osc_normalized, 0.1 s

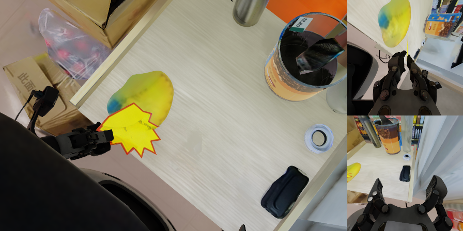R 252 -244 143, 96 14 -26, 15 -99 2, 121. L 208 128 92, 71 -42 -57, 49 -28 82, 2. Camera 210 -40 1023, 12 10 -99, 63 -78 0

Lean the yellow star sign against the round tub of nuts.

[0.000, 0.000, 0.000, 0.000, 0.000, 0.000, -1.00, -0.005, 0.002, -0.012, 0.000, 0.000, 0.000, 1.00]
